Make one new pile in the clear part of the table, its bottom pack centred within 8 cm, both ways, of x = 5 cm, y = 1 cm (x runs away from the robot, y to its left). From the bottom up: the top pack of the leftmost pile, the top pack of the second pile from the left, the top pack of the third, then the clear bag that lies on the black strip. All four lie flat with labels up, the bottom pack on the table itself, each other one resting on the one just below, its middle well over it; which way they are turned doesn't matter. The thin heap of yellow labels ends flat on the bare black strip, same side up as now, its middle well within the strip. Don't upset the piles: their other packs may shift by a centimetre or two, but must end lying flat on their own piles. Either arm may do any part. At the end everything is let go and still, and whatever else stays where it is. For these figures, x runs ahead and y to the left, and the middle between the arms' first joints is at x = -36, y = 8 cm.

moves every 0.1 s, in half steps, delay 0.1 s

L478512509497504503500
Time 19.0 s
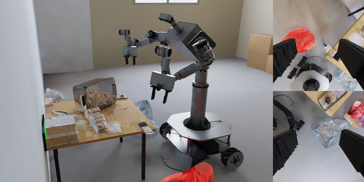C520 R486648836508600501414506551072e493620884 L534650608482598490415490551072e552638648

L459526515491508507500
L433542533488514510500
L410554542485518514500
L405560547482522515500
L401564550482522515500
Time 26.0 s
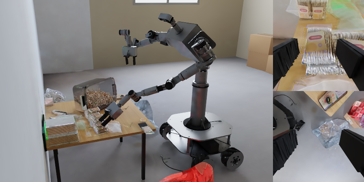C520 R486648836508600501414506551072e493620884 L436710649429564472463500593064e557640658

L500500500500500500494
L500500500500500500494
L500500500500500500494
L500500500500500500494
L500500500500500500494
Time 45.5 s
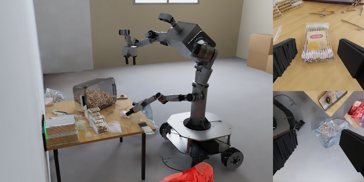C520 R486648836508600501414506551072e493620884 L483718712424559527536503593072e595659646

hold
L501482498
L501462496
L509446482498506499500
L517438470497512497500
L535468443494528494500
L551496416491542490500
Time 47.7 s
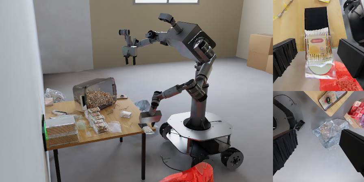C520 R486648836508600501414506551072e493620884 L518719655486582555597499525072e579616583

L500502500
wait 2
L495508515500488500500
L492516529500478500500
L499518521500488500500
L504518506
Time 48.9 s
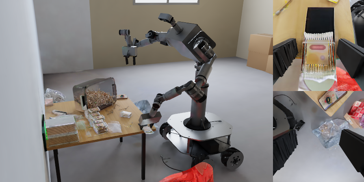C520 R486648836508600501414506551072e493620884 L516724660480582554594499535069e577619585

L501502498498500499494
L501502498500502500494
L503504499499502502494
L502500501499500502494
L503502499498502499495
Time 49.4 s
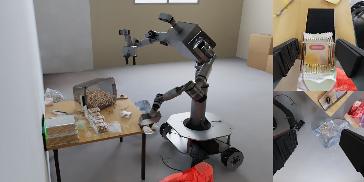C520 R486648836508600501414506551072e493620884 L516724660479581555593500536062e578619585

L501502498500502500495
L501502498500500500494
L501502498500500500495
L503502499500502500495
hold
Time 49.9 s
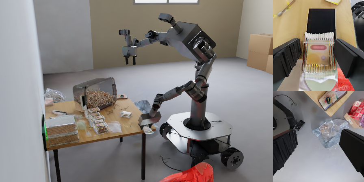C520 R486648836508600501414506551072e493620884 L516723660479581555593500536057e578619585

hold
hold
hold
L503498499498500499517
L504496501500500500517
L504500499
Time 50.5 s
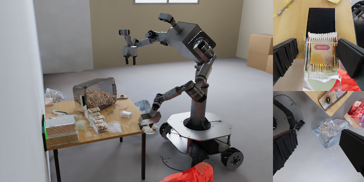C520 R486648836508600501414506551072e493620884 L516723659479581554593500536068e577619585

hold
L502504501
L502506501
hold
hold
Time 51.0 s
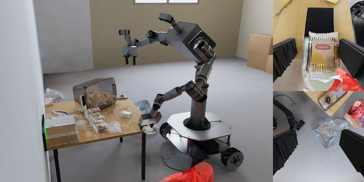C520 R486648836508600501414506551072e493620884 L516724660480581555593499536072e578619585

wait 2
L500490500
L500478500
L509484503498502499500
L517494506
L511506504
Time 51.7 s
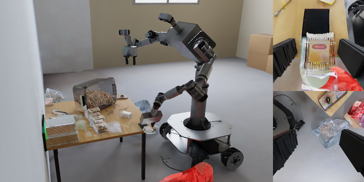C520 R486648836508600501414506551072e493620884 L519722660481582554594499534072e578617584

L506516500
L503510499
hold
hold
hold
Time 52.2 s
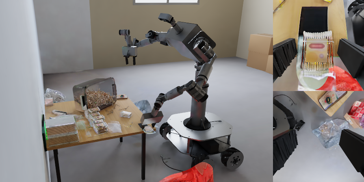C520 R486648836508600501414506551072e493620884 L520723660481582554594500534072e579618584

L499504502
L499508504
L499508502
L499508502
L500504500
hold
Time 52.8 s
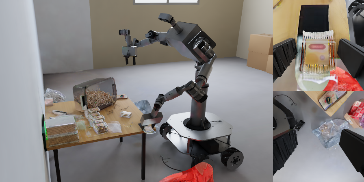C520 R486648836508600501414506551072e493620884 L519725661481582554594500534072e578619585

hold
hold
L500500500500502500495
L500500500502502501495
L500500500500500500494
L500502500500500500494
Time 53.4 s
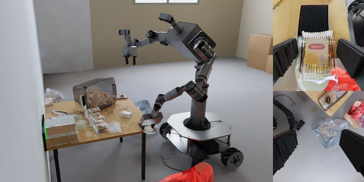C520 R486648836508600501414506551072e493620884 L519725660481582554594500534067e578619585

L499500502499500502494
L500500500500500500495
L502500501500502500495
L498500499500500500507
hold
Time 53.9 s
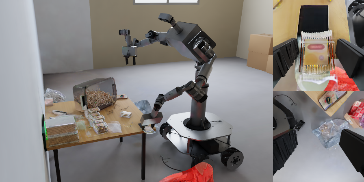C520 R486648836508600501414506551072e493620884 L519725661481582554594500533065e578619585

hold
hold
hold
L500482500
L500464500
L497438503
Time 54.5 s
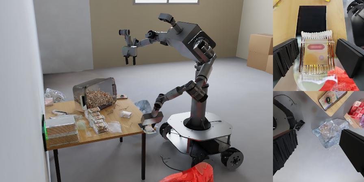C520 R486648836508600501414506551072e493620884 L520724661482582554594499533065e578618585

L494416506
L466432535499484502500
L439454563499466502500
L434478585502462501500e479562548
L426494593501460503500e474584572
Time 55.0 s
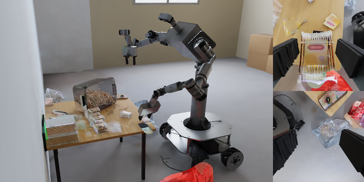C520 R486648836508600501414506551072e493620884 L513708667475583550589499546065e578615583

L428500595502460501500
L428498600502460501500
L427498601502460501500
L426498599502460501500
L428496595500460500500e463546640
